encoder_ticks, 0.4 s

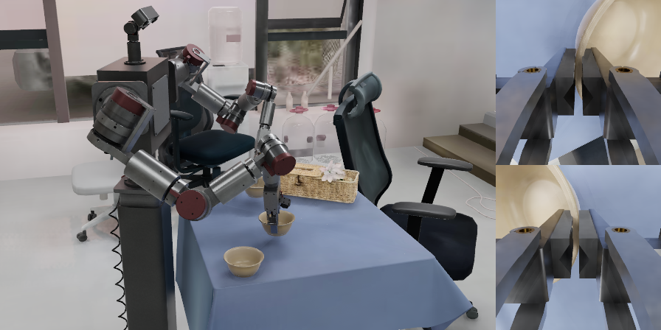R joints 147 -66 -100 -69 54 111 33, 435 -215 78, 3 40 -91, -6 -91 -40, 4. L joints 40 71 -52 -93 -70 96 -77, 332 189 76, -15 -45 -88, 22 -88 41, 4. Camera 517 -1773 857, -10 93 -34, 99 11 0
3720,1299,914,1263,2662,3311,2427,4,2508,2854,1451,990,1250,3142,1171,4

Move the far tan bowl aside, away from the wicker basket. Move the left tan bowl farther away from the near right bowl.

3614,1239,935,1028,2682,3398,2516,0,2671,2715,1354,821,1233,3144,1154,0
